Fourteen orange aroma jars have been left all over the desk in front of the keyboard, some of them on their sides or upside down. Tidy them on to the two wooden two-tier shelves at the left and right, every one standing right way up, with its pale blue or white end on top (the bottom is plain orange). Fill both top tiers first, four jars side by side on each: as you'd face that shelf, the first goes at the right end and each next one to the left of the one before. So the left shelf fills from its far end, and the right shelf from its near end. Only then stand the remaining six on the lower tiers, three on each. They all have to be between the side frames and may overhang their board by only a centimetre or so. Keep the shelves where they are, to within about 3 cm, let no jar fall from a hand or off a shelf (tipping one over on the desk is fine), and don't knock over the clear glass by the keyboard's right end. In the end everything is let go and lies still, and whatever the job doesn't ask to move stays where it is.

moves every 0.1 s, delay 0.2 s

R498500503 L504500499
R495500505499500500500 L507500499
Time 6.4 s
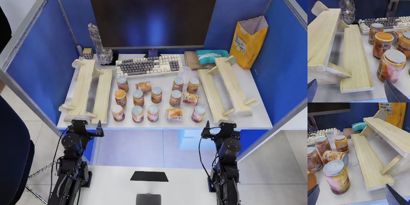C556 R577698355507520598599509491088 L427700357508521598600500492088

R492500510497498499500 L512500500498501500500
R490501514495497498500 L516501501496501501500
R487504518491494497500 L521500507492506502500
R485507521487491495500 L522499514488509503500
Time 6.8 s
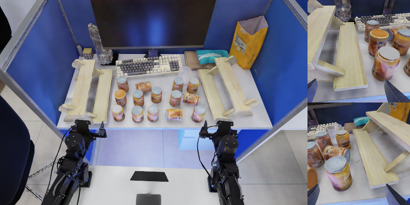C556 R574701357504527596600508493088 L431701357511524596599501488088

R484511522486489495500 L529501520484515504500
R482513521487489496500 L533503523481518504500
R485510517493492497500 L532504522486515503500
R488507515498495498500 L530505520492511502500
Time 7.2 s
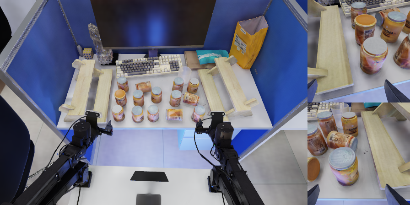C556 R569707363496546589600503503088 L440704362521545586597502475088

R492502511 L521503514497506501500
R495498508 L513498510
R498495505 L506496506
R500496503 L502495504
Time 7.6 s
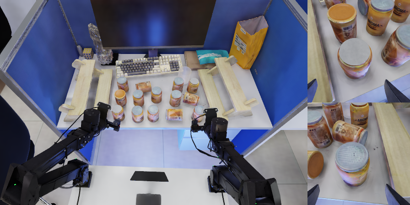C556 R565712367492552585600501509088 L449707369530557576593501463088

R501496503 L501495503
R500496503 L501496503
R500496502 L501496502
R500496502 L500496502
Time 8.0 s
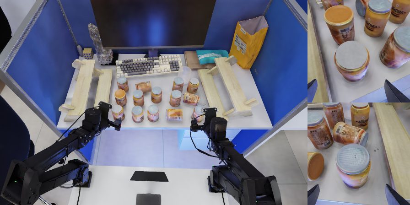C556 R565711367492552585600501509088 L450707369531557576593501462088

R500497502 L500497502
R500498501 L500498501
hold
hold
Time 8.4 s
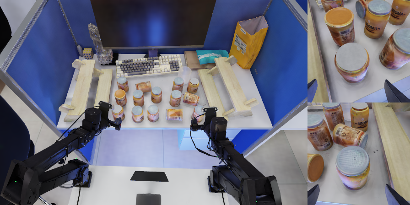C556 R565711368492551586600500509088 L451707370531556577593501462088

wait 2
R499505509 L503505508
R499510518 L506511517
R498512525 L508514523
R497511529 L510514525
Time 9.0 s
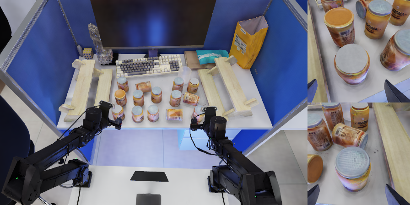C556 R564712370492552585600500509088 L451708372530557577593501463088

R497507524 L509510520
R498504518 L507507515
R499502510501500500488 L505504509501501499488
R500502505501500500488 L504503505501501500488
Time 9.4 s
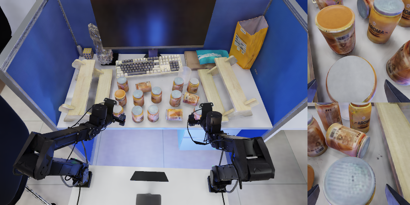C556 R564717379492552585600500509088 L454714380529557577593501464088

R500501502500500500460 L503501501500501500460
R500501500500500500460 L502500500500501500460
R500501499500501500460 L501501499500501500460
R500500499500501500460 L501501499500500500460
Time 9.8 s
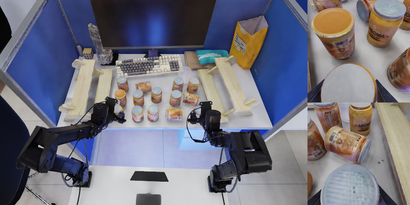C556 R563718381492551586600500510063 L455714382530556577593501463064

R501500499500500500460 L500501499500500500460
L500500499
hold
R500493500 L500490501
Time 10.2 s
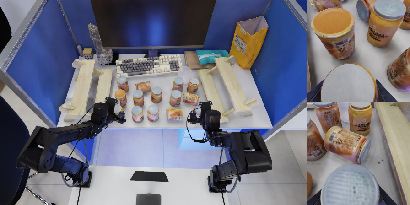C556 R563718381492551586600500509063 L455714382530556577593501463064

R501486501500501501490 L500480502
R506472504501502501490 L496461508500497499490
R511460507503504501490 L492447513501495498490
R519452510502506500490 L483444520500492498490
R525451510501508500490 L476449523499491499490
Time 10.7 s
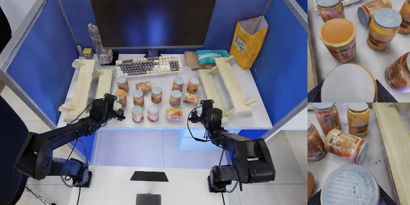C556 R565712381494552585600500507063 L454706383529557577593501464064

R532451510501510500490 L468455531499489500490
R534453509501511500490 L464458538500488501490
R538455510501512500490 L461464544501488501490
R540457511501513500490 L461468547501489501490
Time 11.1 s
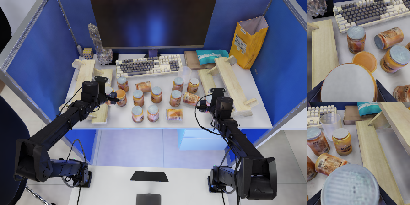C556 R573697384502551586600500498063 L446688392521557580597500475064

R543464512501513500490 L460473549501489501490
R543470511501513500490 L460476550502489500490
R544479511501512500490 L459482551502490500490
R545484511502511500490 L458486552502490500490
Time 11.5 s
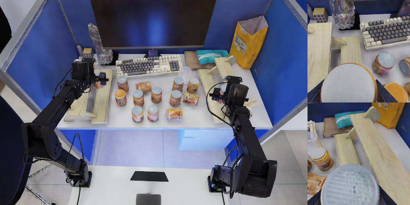C556 R591681389518552584598500479063 L428677413504557582600501494064

R542492511503508500490 L460492549502492500490
R538496511503506500490 L462495546503493500490
R525497510504503499490 L472499534503496500490
R516495509505501498490 L482501523503497500490
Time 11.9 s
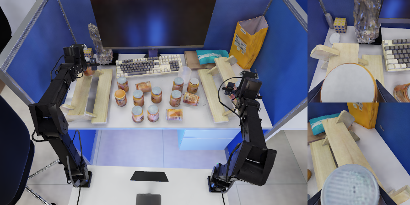C556 R608680392530554579594500465063 L412675432494557582600502507064

R507494507505500498490 L493498513503499500490
R504496505504500499490 L498494508504500500490
R502494504503500499490 L499490505504500500490
R502492504503500499490 L499488505504500500490
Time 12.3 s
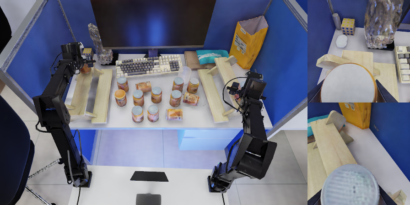C556 R613682394532553578592500462063 L405680439490558581599502511064

R502491504504500498490 L499490504504500500490
R502491504504499498490 L499490503504500500490
R501490504504499499490 L499489503504500500490
R502490504503500499490 L500490502503500500490
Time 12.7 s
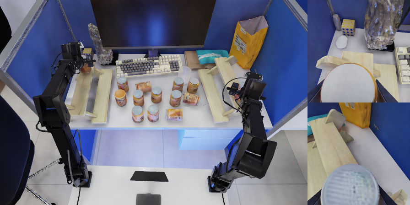C556 R613683394532553578592500462063 L405680440490558581599502511064

R501492503 L500491502
R500494503 L500492501
R500497501 L500494501
R500497501 L500496500
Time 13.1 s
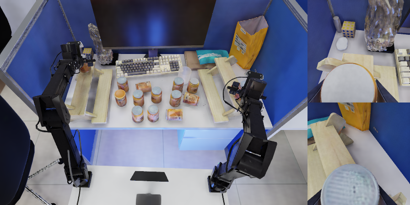C556 R613682394533552579592500462063 L405679441490557582599502511064

R500498501 L500497500
L500497500
L500498500
hold
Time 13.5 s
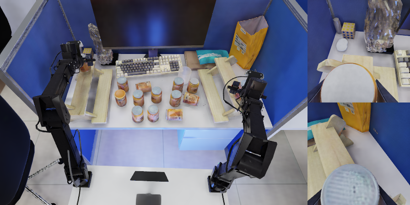C556 R614681395533551580592500462063 L405678441490556582599502511064

hold
hold
R499505500 L500504500
R499509499 L501508501
R500512499 L501511500
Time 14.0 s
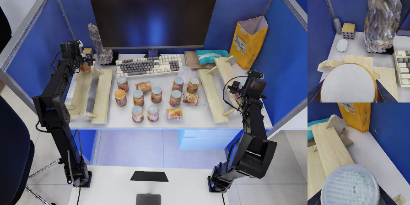C556 R614681395533551580592500462063 L405678441490555583599502511064

R500512499 L500513499
R500507499499500500517 L500510499498500500518
R500503499500500500517 L501505499499500500518
R500503498500500500514 L501504499499500500515
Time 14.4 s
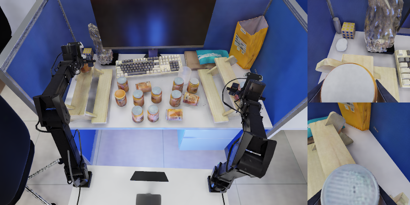C556 R614684394533551580592500462064 L405680441490555583599502511064

R499507496 L501509497497500500500
R495508487495497501500 L502511491495501500500
R491508478494495501500 L502509485494501500500
R484510467492490500500 L504510473493502500500
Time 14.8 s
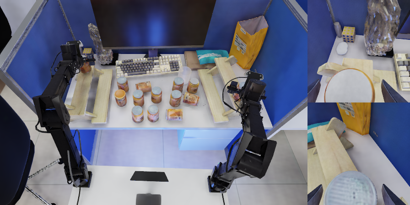C556 R614682395533548581593500463079 L405678441490553584599502511080

R479516460491485499500 L506513465492503500500
R472520466489480499505 L510517465491504500500
R467522476488477498505 L512520468490505500500
R458524488486470498506 L519523474488507500505
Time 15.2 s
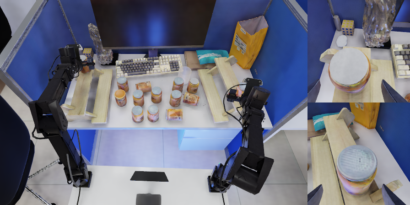C556 R608682384522551583597497476080 L406677432492556582600502509080

R452526495484464497500 L524524479487508501505
R447526503484461497500 L533528484484511501506
R445525507484460497500 L541531487481513501500
R445525510484461497500 L547534491480514501500
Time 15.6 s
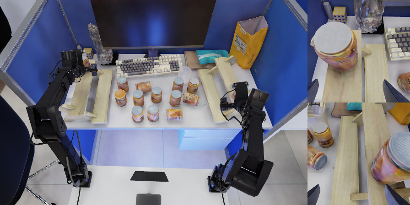C556 R594687381494563578599491515087 L413681425497564577600503501085

R444524510485462496500 L549537492479513502500
R441525512486465497500 L550537494481511502500
R440525513486468498500 L549536494483509502500
R438525516488476499500 L543533495487506501500
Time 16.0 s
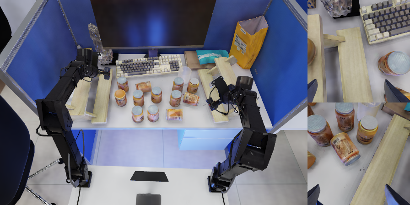C556 R574694388465575556579492561087 L431689424509577563599503483088

R438524516490482499500 L538531495490503501500
R449521514493489499500 L527525496493501501500
R461519511494495499500 L520521496494500502500
R477514506495499500500 L511516496496499502500
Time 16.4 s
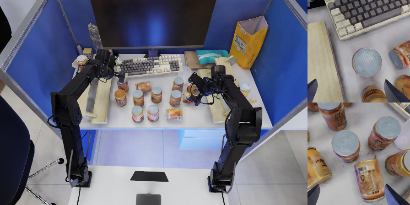C556 R550701397452580536555496583087 L449697425515583554596500473088

R486510502496500500500 L506515496496499502500
R495507498496501500500 L501513496496499502500
R500506496496501500500 L499513495495499502500
R501506494496501500500 L498511495496499501500
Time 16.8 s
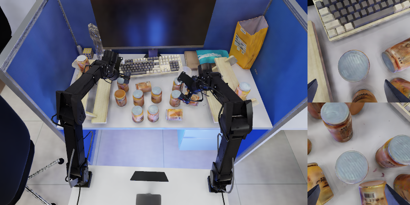C556 R541704401451581533552497585087 L455699425515583553596500473088

R501506494496500500500 L498512494496500501500
R501506494496500500500 L498512494496500502500
R501506493496500500500 L498511495496500502500
R500505494496500500500 L499509495496500501500
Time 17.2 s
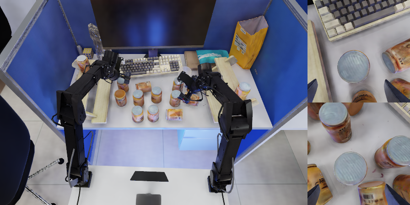C556 R541704401451581533552497585087 L455699425514584553596500474088

R500504495 L499507496497500501500
R500503497 L499503498
L500502499
hold
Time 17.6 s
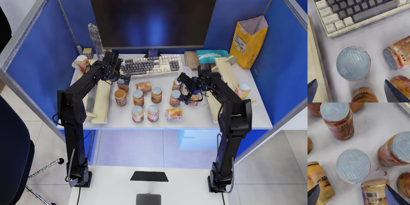C556 R541706400452582530553500585087 L454701424513585551596500474088

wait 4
R495508503 L502509505
R490516506 L503518510
R485523510 L504524515
R484524512 L505524518
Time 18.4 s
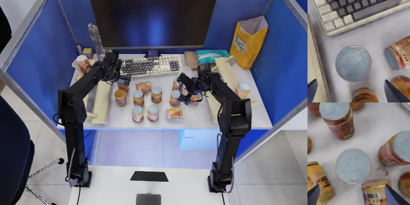C556 R540708400451582529553501585087 L454704425513586549596501474088

R488520512 L505518516
R493514510 L504511514
R497507508502501499489 L503502510503500499489
R499504506502501499489 L502499508503500499489
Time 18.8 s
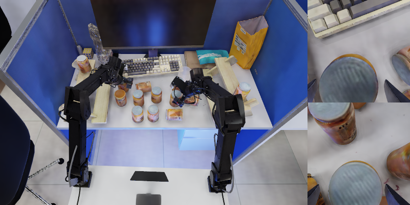C556 R535717402450582528552502586087 L456715429513587548596501474088

R501501504502501499460 L501497505502500499460
R501500503502501499460 L501498504501500500460
R501500502501501499460 L500497503501500500460
R501499502501501499460 L500496503502500500460
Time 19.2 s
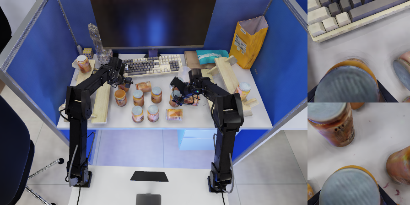C556 R534718403451582529552501585063 L456716430513586549596501474064

R501500502501501499460 L500497503502500500460
R501500502 L500497503502500500460
R501499502 L500496503
R501499502 L500496502
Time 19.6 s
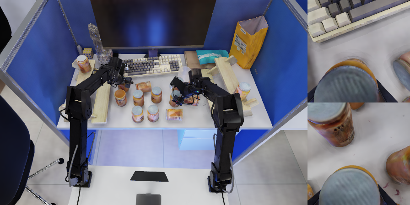C556 R534718404451582529553501585063 L456716430513586549596501474063

R501489502501502499490 L499489502
R500478503501503500490 L499482502501499499490
R502460506501507502490 L494469499501498499490
R500444510502509506490 L489459496501496499490
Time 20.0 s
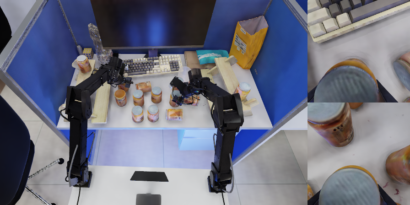C556 R534718404453583530554501584063 L456715431512586549596501474063

R510443511502513506490 L480449492501494499490
R521450509501515505490 L473445489501493499490
R542457507499520502490 L466447487501491499490
R554457507500522501490 L463451486500490499490
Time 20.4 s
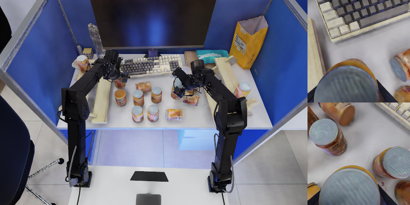C556 R536702407455581537564501576063 L451702429510586550598501478063

R563460507501523501490 L460455485500489499490
R565463506501523501490 L458457484500488500490
R566467505501522500490 L457464486500489500490
R566469504501521500490 L457471487500489500490
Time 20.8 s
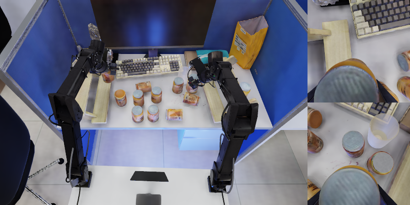C556 R558689410469582547584501554063 L437684425504586551600501491063

R568474503502520501490 L457482490499491499490
R569480503501519501490 L457488493500492499490
R567490500500517501490 L460494498501494499490
R564494498501514501490 L464498502502496499490
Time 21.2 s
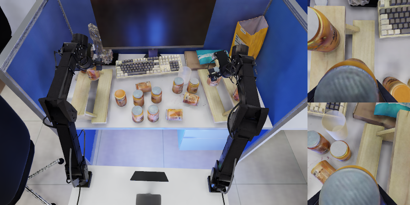C556 R585680412485583554596499528063 L420676421496586550600502505063

R548499498502509501490 L476502503
R534502500502506501490 L486505504502499499490
R515502503503502501490 L496505503
R504501505503500501490 L501501503
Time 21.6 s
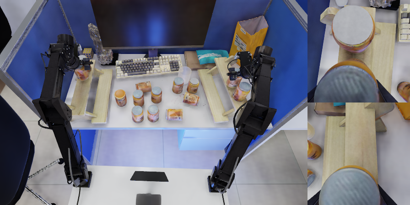C556 R608681410496584554600499508063 L406677421492586550599502512064

R500497505504499501490 L503499502
R499494505504499501490 L502497501
R498492504504499501490 L502494501
R498491504504499501490 L502493501
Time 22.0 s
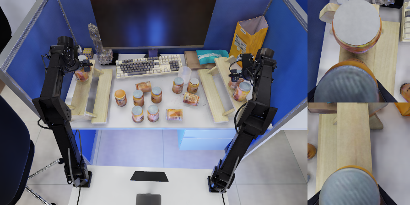C556 R611684411497584554600500507063 L405680421492587550599502512064

R498492504503499501490 L502493501
R498491504503498500490 L502493501
R498492503503499500490 L501494501
R499496502 L501495501
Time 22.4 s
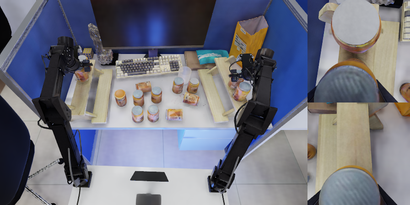C556 R611683411497584555600500507063 L406680421493586550599502511064

R499497501 L500497501
R499497500
R500498500
hold
